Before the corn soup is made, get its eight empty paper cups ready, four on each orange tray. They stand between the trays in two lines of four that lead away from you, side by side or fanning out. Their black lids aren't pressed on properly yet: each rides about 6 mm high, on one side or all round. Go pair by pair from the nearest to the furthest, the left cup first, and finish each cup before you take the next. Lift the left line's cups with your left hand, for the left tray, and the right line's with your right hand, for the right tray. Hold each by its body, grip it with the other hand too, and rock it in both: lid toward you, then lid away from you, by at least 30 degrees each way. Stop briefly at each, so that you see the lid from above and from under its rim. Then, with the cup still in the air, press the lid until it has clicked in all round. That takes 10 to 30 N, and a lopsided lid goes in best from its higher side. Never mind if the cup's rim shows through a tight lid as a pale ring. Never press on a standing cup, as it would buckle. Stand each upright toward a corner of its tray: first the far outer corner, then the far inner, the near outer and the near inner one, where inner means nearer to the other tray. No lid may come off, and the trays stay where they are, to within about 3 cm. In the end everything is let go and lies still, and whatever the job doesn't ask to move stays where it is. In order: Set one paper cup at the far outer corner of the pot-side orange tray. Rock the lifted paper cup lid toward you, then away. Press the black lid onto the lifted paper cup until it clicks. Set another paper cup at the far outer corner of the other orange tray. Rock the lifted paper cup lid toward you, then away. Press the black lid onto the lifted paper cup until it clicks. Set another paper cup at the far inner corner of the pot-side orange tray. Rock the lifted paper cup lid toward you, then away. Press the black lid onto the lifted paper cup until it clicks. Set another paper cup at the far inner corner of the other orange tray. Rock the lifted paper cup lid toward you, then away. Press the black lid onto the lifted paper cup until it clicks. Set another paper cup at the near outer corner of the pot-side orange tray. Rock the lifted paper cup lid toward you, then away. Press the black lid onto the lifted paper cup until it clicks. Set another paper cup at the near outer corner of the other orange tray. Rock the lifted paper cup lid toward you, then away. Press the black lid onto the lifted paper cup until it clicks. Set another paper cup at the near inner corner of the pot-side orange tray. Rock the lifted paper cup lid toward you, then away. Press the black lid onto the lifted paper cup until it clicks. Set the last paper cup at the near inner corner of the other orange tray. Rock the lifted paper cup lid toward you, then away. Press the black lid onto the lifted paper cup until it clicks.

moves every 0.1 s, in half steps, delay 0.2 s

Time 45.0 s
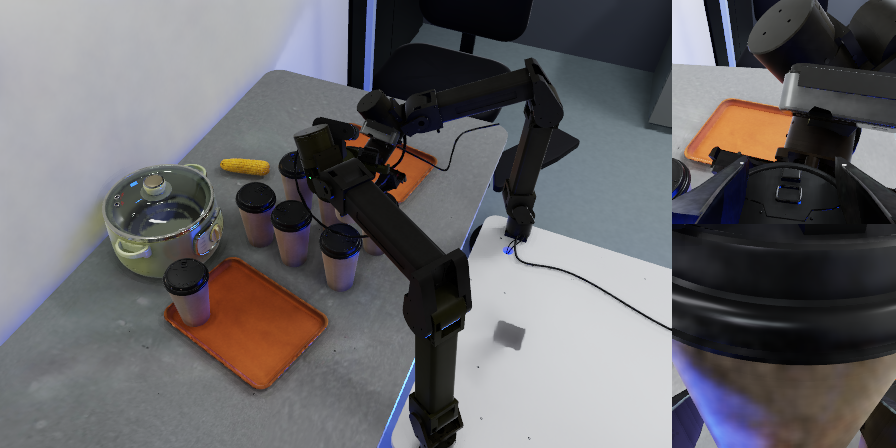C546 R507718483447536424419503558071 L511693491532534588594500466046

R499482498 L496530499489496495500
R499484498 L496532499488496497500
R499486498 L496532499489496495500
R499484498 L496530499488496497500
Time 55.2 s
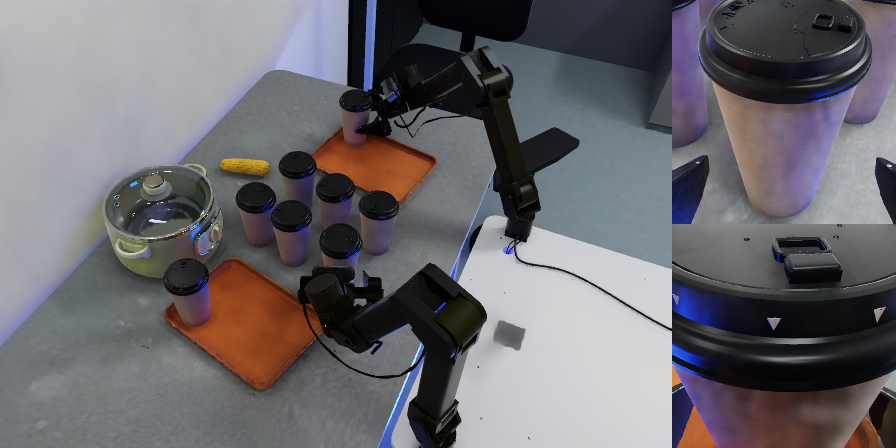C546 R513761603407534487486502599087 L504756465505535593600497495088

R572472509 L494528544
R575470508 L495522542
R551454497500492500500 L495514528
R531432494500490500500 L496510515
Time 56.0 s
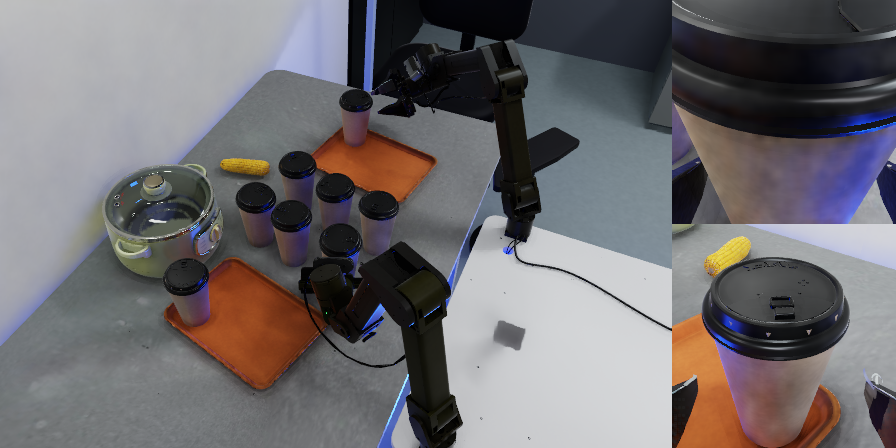C546 R529746606408535484483500599087 L503763476505534594600498496088

R503418490496490501500 L498506501
R505440491496492501500 L496506501
R502448478496492501500 L496506501499498502460
R499448465494490500500 L496504499499498502460
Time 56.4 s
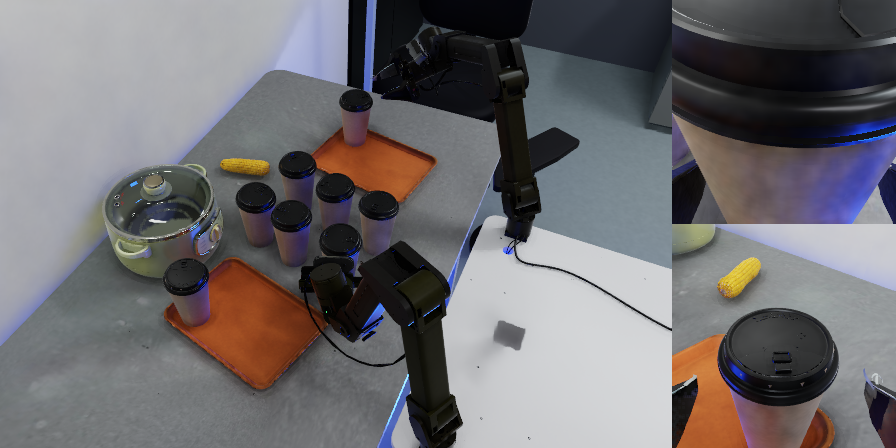C546 R529733606408535481479500598087 L503763476505534594600498496088

R497430458496490501500 L496504499499498502460
R497444466495492503500 L496504499499498502460
R495456457495490503500 L496504499499498502460
R495462443496488501500 L498504499499498502460
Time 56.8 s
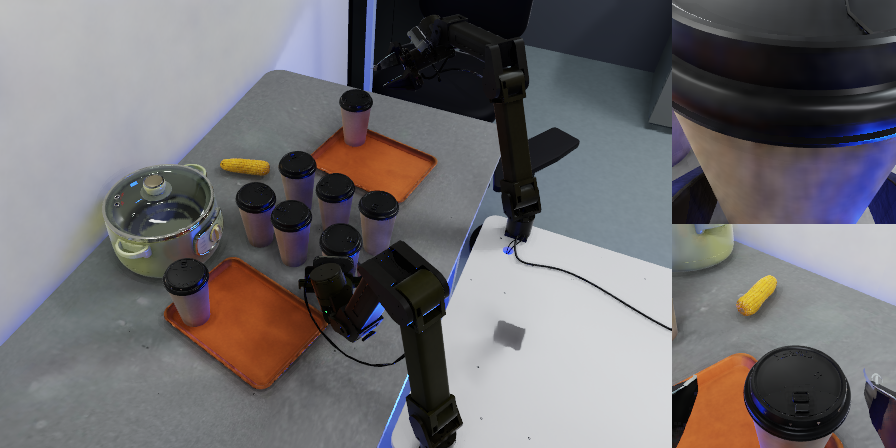C546 R529722601410535475474500597087 L503763477504534594600498496071

R493458428498486501500 L499490498
R491458421499484502500 L499476498
R492470421498484501500 L502464499498502499490
R492476421496484501500 L502462501498506499490
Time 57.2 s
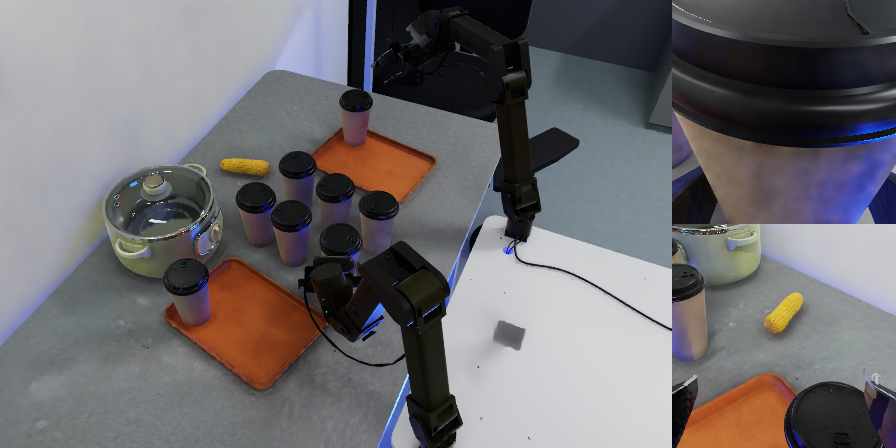C546 R528717592411535470468500595087 L503762476503535594600499497071

R491478419496486501500 L504464501499508498490
R491478419497486503500 L504466499501510498490
R491480421497486503500 L506466502501510498490
R490482423498486501500 L506464502500510500490
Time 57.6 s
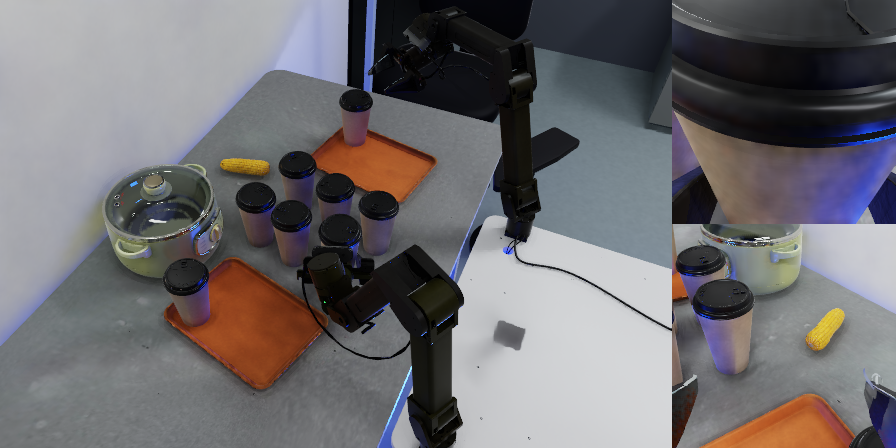C546 R526713575415535460458501591087 L503755477506535593600499494071

R491482421498486501500 L506462502500510500490
R491482421498486501500 L506462502501510498490
R492484423498486501500 L506462502501510498490
R492484423496488499500 L506462502501510498490
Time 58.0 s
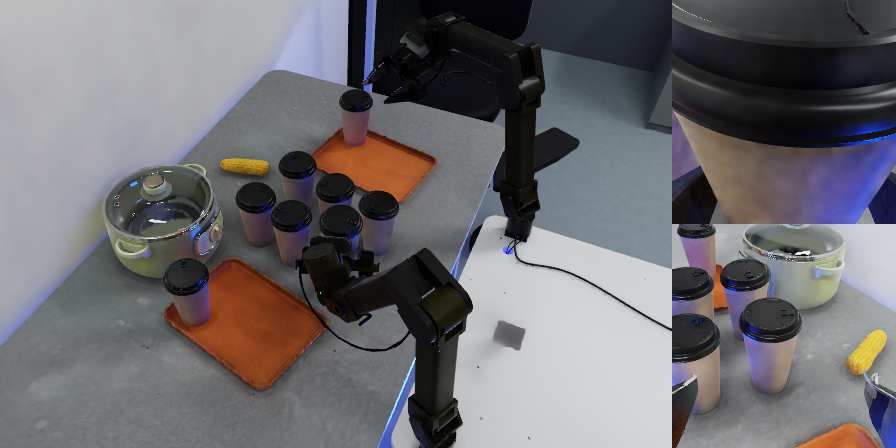C546 R524710563419535453450500587087 L503749477510535593599499490071

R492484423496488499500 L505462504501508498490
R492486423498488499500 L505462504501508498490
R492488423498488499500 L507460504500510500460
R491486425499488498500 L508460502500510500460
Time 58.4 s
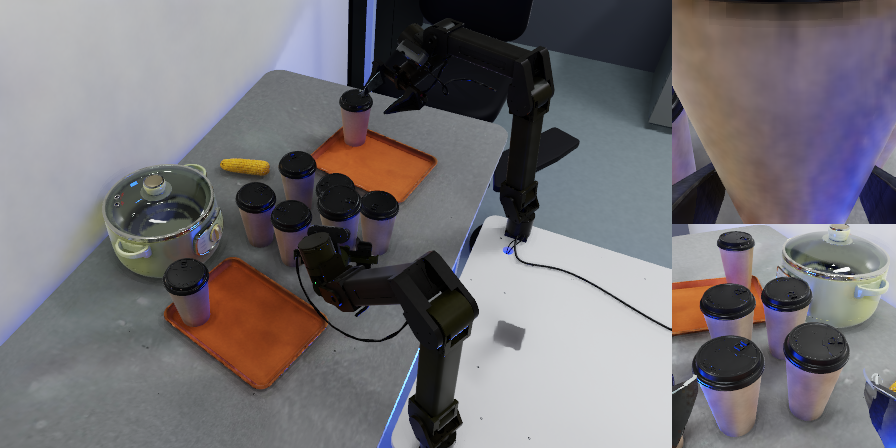C546 R522708548423534445442501582087 L503743478514535593599498486056

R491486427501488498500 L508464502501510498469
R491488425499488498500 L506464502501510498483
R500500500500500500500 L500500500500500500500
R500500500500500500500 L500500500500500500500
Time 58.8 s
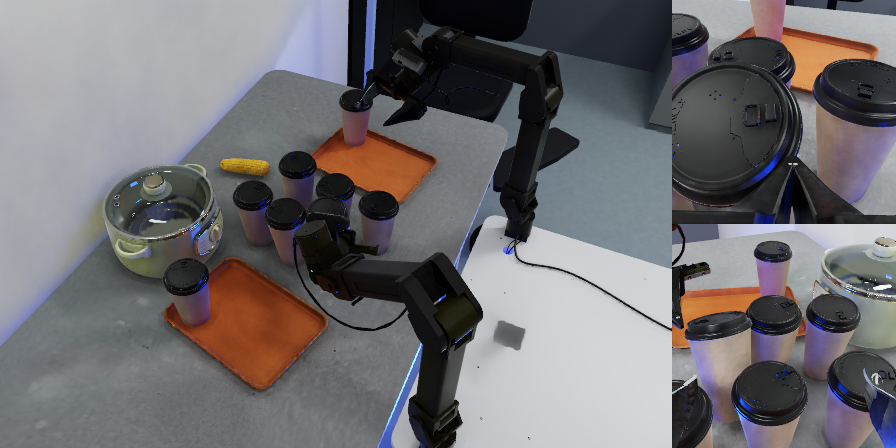C546 R520706534429534439435501576087 L504736479518535592598499481000

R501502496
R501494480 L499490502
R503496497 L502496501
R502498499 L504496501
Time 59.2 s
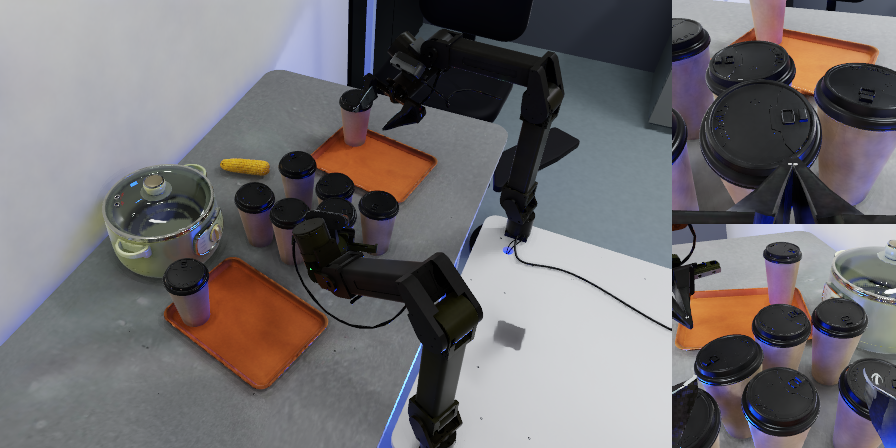C546 R520706532430534438434500575087 L504735479518535592598499481000

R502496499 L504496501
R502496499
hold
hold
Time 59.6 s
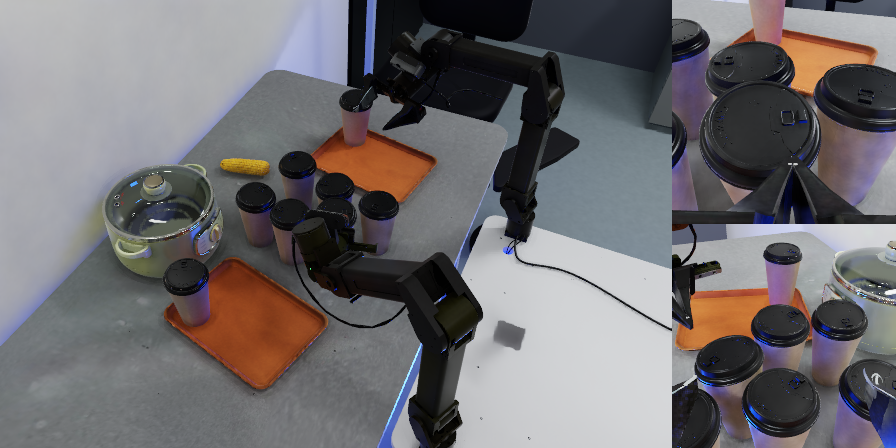C546 R520706532430534438434500575087 L504735479519535592598499481000

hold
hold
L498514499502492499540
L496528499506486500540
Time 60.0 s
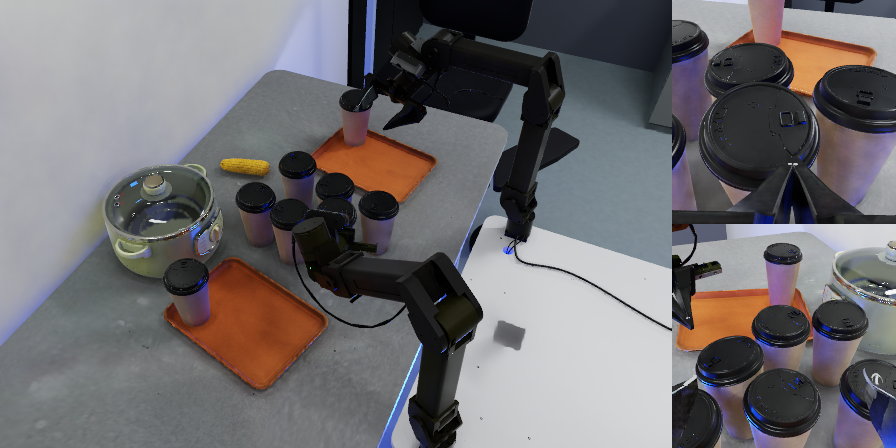C546 R520706531430534438434501575087 L504735479519535592598499480000

L494536500508480500540
L489534501510478501540
L489534501510476501540
L489532501508476500532
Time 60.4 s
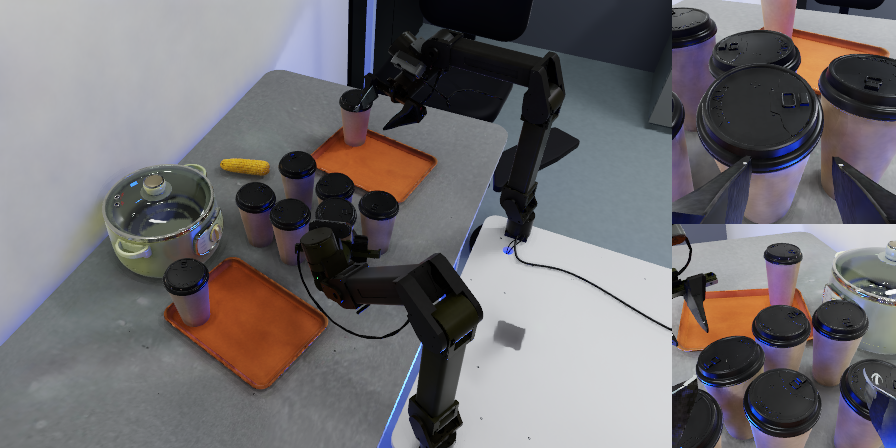C546 R520706531430534438434501575087 L504741479511531594599498489057

L491518502506484500515
L491516502506486500505
L492520500506484500500
L492524498504484499500
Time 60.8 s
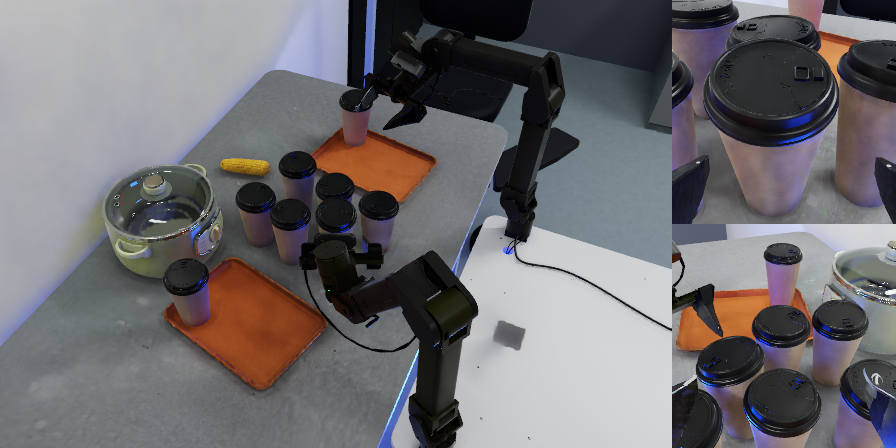C546 R520706531430534438434501575087 L504745479502527596600498498087

L494512500504488501500
L494510500504490501500
L494514498504490501500
L494518498504490501500
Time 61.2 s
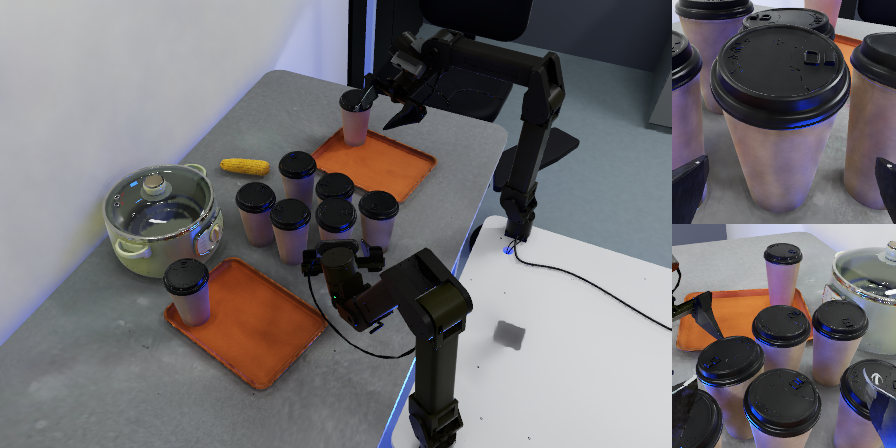C546 R520706531430534438434501575087 L503748479496525597600497505088

L494516498504488501500
L494514498504488501500
L494508498502492501500
L494504498
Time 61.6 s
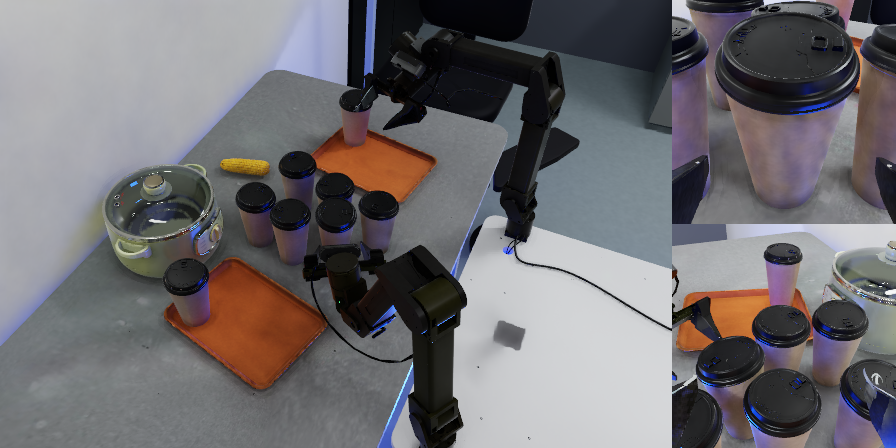C546 R520706531430534438434501575087 L503751479491523597599497510088

L497502497
L497502497
L497502497
L497502497
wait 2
